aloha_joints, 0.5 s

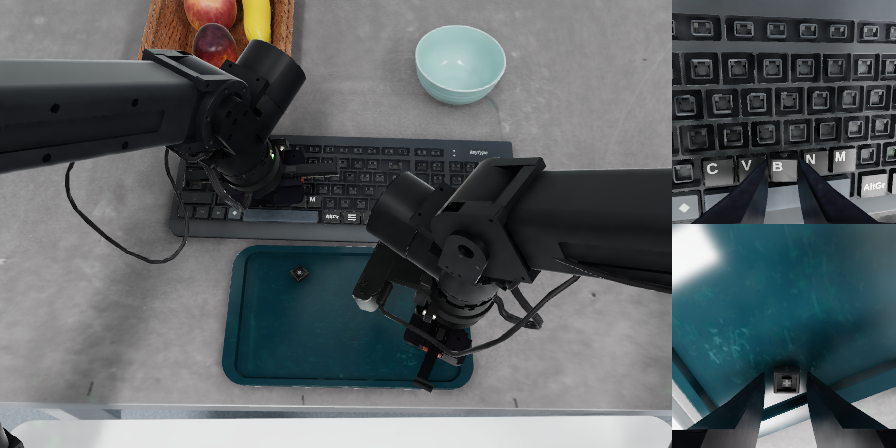R joints 51 93 51 -46 2 -13, 168 -110 24, 1 -1 -100, 89 -45 1, 24. L joints -35 109 70 -32 1 -31, 335 71 28, 23 -19 -95, -6 -98 18, 14. Camera -33 5 623, 48 0 -87, -1 -100 0
[-0.606, 1.908, 1.221, -0.559, 0.023, -0.546, 0.16, 0.882, 1.627, 0.886, -0.810, 0.030, -0.227, 0.27]

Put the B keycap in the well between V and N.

[-0.605, 1.901, 1.212, -0.555, 0.025, -0.540, 0.31, 0.881, 1.630, 0.880, -0.805, 0.030, -0.235, 0.20]
